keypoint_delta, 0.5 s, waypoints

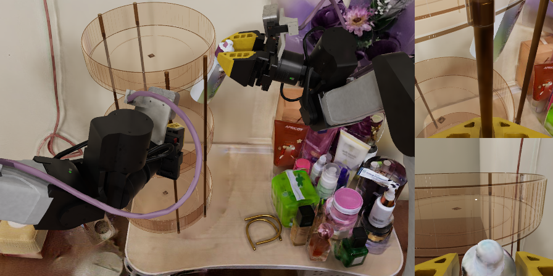R 32 407 640, -97 -19 15, 16 -3 99, 36. L -60 475 514, 35 24 90, 93 1 -36, 5. Camera 806, 0 69 72, 100 0 0

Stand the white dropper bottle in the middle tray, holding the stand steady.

R455547531501518487490524476 L499505500497505501506505497
